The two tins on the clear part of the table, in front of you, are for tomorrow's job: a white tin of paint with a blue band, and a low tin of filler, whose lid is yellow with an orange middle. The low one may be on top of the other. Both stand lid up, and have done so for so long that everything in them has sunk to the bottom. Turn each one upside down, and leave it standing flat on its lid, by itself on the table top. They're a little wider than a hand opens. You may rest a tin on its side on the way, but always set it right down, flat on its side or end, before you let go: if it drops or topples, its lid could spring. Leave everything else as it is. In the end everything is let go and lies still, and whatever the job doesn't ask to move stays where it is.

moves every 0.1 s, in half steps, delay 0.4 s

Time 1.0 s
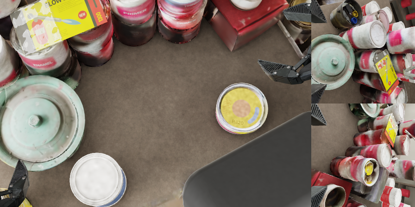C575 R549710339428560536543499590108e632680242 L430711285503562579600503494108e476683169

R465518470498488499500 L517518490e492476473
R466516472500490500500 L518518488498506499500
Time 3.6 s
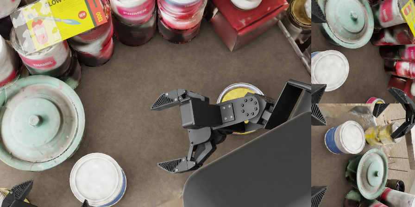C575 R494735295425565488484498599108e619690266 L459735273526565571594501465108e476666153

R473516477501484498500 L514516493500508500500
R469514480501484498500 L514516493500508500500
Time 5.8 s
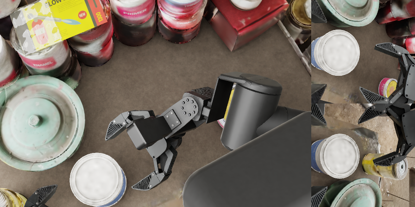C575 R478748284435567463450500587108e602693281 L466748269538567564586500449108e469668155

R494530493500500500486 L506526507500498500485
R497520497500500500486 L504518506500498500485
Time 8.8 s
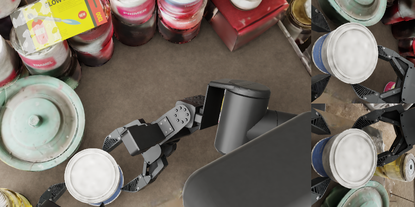C575 R478750281437568461451504587083e600693282 L467750270538568563587497451082e469670157

R487432501467504496490 L510436511494496465490
R489452500466504494490 L513454510494494465490
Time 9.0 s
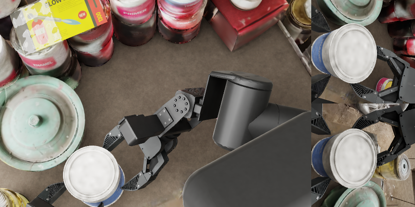C575 R478742281439565455452514586082e598692284 L467741270544565561586487451081e468669156

R490466498465506491490 L513464510493494462490
R493478497466508492490 L516476509493492462490
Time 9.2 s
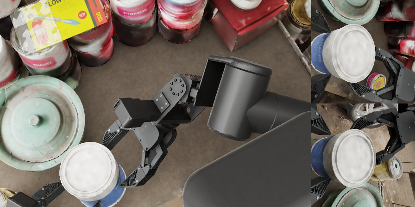C575 R478735281441561448454527584082e595692286 L467735270551562560585474454081e466670157

R493484497466508492490e477496512 L518482510492490464490
R496488494465508489490e478494515 L520484509490488463504
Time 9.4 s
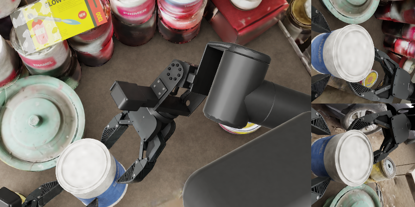C575 R478731281442556441456539581082e592692287 L467731271557558559582462458081e465671159

R497488497466508487490 L519482512492488464500
R498490495467508486490 L517482512492488464500
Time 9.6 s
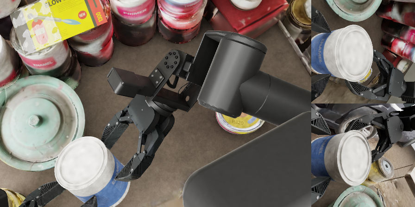C575 R478729281442551437461550577082e590692288 L468729271561553559578451462080e465673161

R499490493467508486490 L518482510490488463500
R499490493469508486490 L519482511489486465500
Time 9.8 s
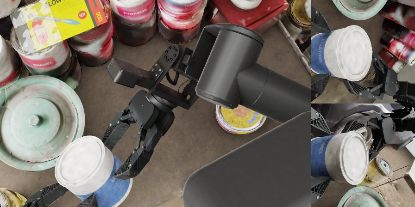C575 R478729281442546433466561571082e588692289 L469729271564548559573440469080e465676163

R500490491470510485490 L519482512488484467500
R500490491469510482490e480494511 L518482514488484467500
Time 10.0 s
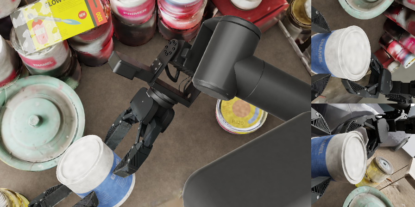C575 R479729282442541430472571565082e585691289 L470729271567543561567430476079e466678166

R500490489469510482504e481492514 L515482515488484467500
R502490490470508483500 L517480516488484467500
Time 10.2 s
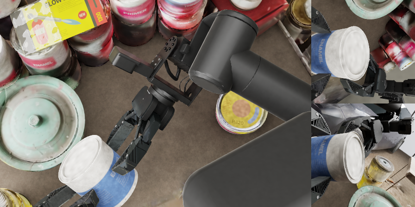C575 R479728282442537428479579558081e583691289 L471729271568539562560421484079e467680168

R500490489471510481500 L515482515488482468500
R498488488471510481500 L513482515487480470500e518514519
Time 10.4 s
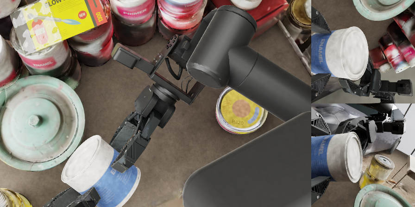C575 R480728282441534427488586550081e581691290 L472729271568536564552415493079e470683170

R504486491471510481500 L517480516489480469500e495496496
R503486488473512482490 L518482510488480468500
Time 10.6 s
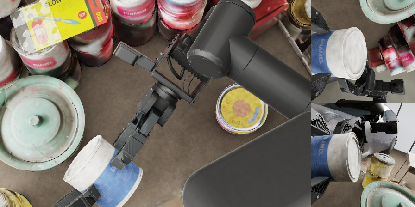C575 R481728282440531426499592540081e580690292 L473728272567532566540408504078e473686174

R504488486474514480504 L519486506485480469500
R503488488476516481500 L519484506485478469500e523496488
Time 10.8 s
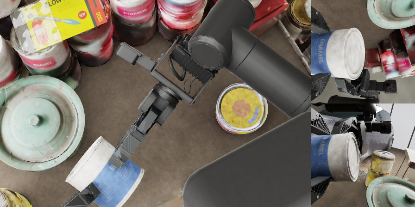C575 R481729283439530427506594534081e580688294 L473728273565532569534407511079e474687175

R503486488476516481500 L517484507486476472500e520482469
R504490486476518481500 L520490504483476473500
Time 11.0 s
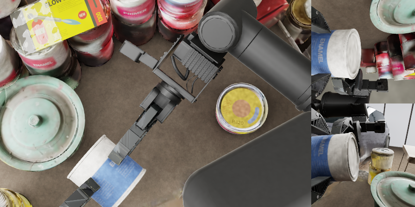C575 R482728283438529427515595526081e581687297 L474728273562530572524405519079e474686174

R505492485478518480500e550506489 L524492500483478475500
R508494482481518479500e569500497 L525492498482478477500e515456445
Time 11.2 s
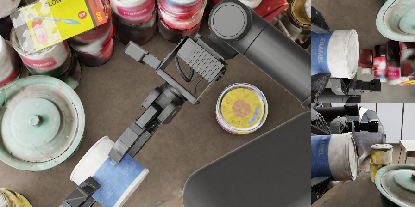C575 R483728283436530430525595519081e582687297 L474727274559530575514405527079e476685172

R515500476484514476500 L526492500480478480500e516452444
R515500471487512475500 L528492497478480481500
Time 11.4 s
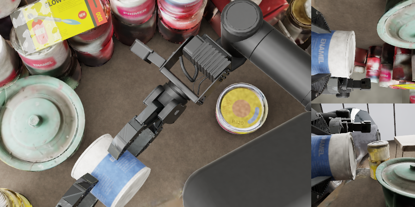C575 R483728284433532433534594510081e585688296 L474727274553531579503406535079e478683169

R510496476487514475500 L527490499478480481500
R508492477489514476500 L522488501478480481500
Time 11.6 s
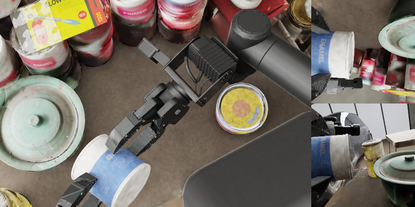C575 R483727286430533437542591501080e591688295 L474728274547533582492409541078e480679164

R508492477489514476500 L521488502477480483500e514458467
R507490479490512474500 L520488504477480483500e502458466
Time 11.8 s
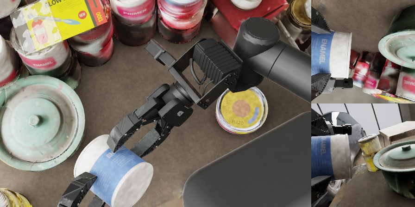C575 R485728286430539440552585495079e596688294 L476728274542539582484414549078e483675159

R506490481490512474500 L526488500477486483500
R503490484492510473500 L523488503475486483500
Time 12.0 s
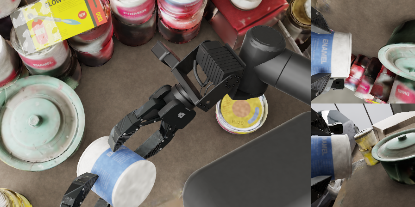C575 R486729286430544444560579488079e601689292 L476729273538545581474421555077e486672156

R503490484493510471500 L519488506475486483500e498484490
R500496485493508471500 L517494507475486483500e477490492
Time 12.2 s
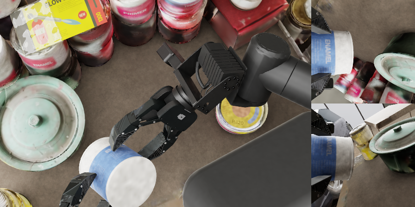C575 R487729286433552447570569481078e604689289 L477729273533553578464430562077e488667153

R502506481493506471500 L520502504472490484500
R500522485494506469500 L517516507472492484500
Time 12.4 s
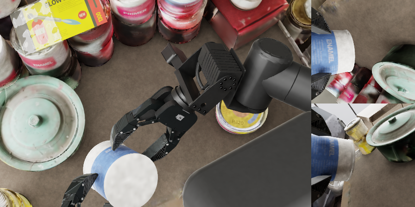C575 R488730286437557448575562477078e604690288 L478730272532558575458438566076e488666152

R496532489494504469500e471494527 L512526512474492484500e474536526
R494544489495504467500e464490537 L510540513473492486500e462540532
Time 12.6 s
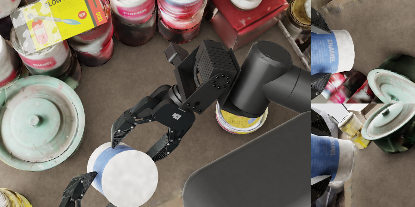C575 R489730286442564450581552473078e604690287 L478731272530564570450448569076e488665151

R498552488497502466500 L514544513472496484500
R498556488495500465500 L512550512470498483500
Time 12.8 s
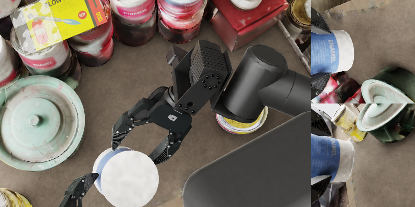C575 R490733286449570450586541469078e601690288 L479733271532571563445460573076e486667153

R494556489494500465500e436488531 L508552512472498484500
R491550490495498472500e444482534 L504546515478500486500e458542551
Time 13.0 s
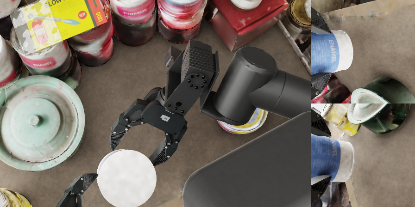C575 R490738286457575450589529466078e598690291 L479739271533576556440471574076e484671156

R493544491498496480500 L504542515483502488500e454532545
R493524486498496490500 L505520513492502494500
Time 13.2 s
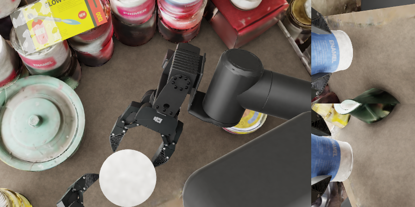C575 R491744286467580450592516465078e593689293 L479745270537581546437485576076e481676161

R496520485 L507518509
R495524487e494484524 L507520509
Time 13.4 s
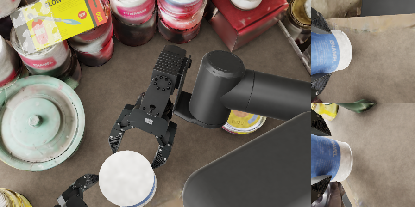C575 R491750286476583449593505464078e587688296 L479751270540583539435496576076e478681166

R496524485e496482529 L506520507
R500518491 L507512509e489502504
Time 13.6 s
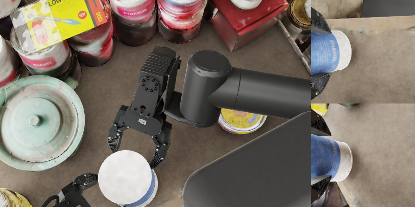C575 R491754287480584449593500464078e584687297 L479754270542584534436501576076e475682168

R500516491 L508510508e490500502
R500512489 L504508506
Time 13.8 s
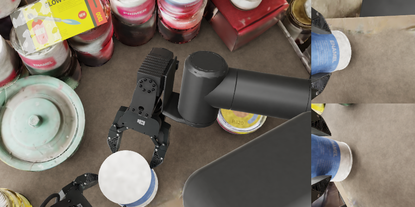C575 R491757286480583448593500464078e583686299 L479757270542584534435501576076e475683169

R498510488 L503508503
R498510490e498492510 L501508503
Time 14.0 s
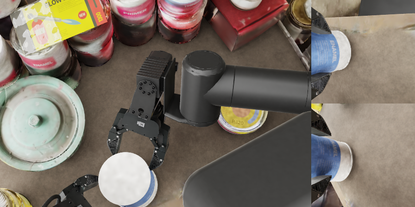C575 R491758287480584449593500465078e583685301 L479759271542584535435501576076e474683169

R500512491e497492512 L501508503
R501514492 L503510503
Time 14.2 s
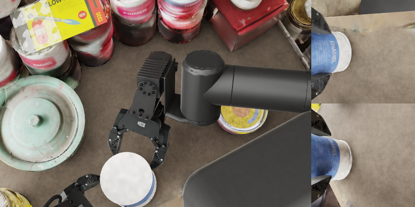C575 R491760287481584449594500465078e583685301 L479760271543583535436501577076e473683169

R501516492 L504512502
R501514492 L502510501
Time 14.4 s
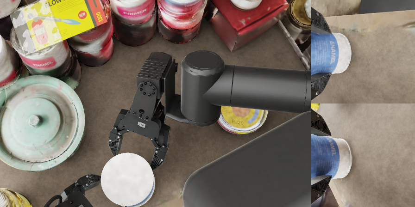C575 R491760287480583448594500465078e583684302 L479761271543583535436500577076e473683170

R502510490 L502506501
R502506490 L504504502
